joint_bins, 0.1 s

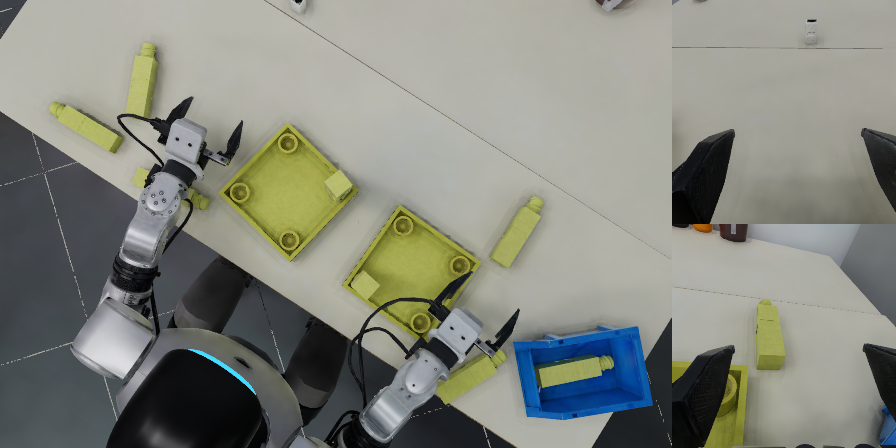R joints 7 -12 -11 -34 1 33 2, 307 -250 99, 96 -17 -23, -11 -96 24, 83. L joints 4 12 17 -28 -9 40 -4, 307 261 60, 92 15 -36, 14 -99 -6, 83. Camera 228 -22 1043, 4 3 -100, 55 -83 0

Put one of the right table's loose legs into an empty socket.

118 124 126 131 131 142 131 144 132 129 125 118 127 130 126 224
